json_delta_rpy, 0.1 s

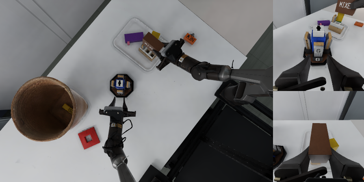R 417 -214 157, 86 -2 -52, -3 -100 0, 41. L 410 80 97, 51 -70 -50, -81 -59 0, 42. Camera 335 44 938, 5 -6 -100, -77 -64 0

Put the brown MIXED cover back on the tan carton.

{"right": {"position": {"x": 1.0, "y": 1.7, "z": -2.0}, "grip": 0.00}, "left": {"grip": 0.43}}
